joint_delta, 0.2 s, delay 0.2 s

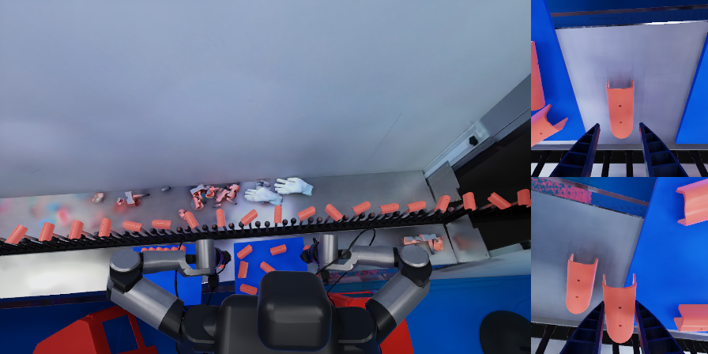R joints -67 -68 80 -132 124 -68 -23, 289 -160 64, 15 7 -99, -34 94 2, 30. L joints -73 85 -97 -138 -126 -58 3, 259 250 60, 15 0 -99, -9 100 -1, 42. Camera 58 26 1291, 45 2 -89, 2 -100 -1

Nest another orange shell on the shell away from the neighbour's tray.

R550448448512490484566489 L500500500500500500500501
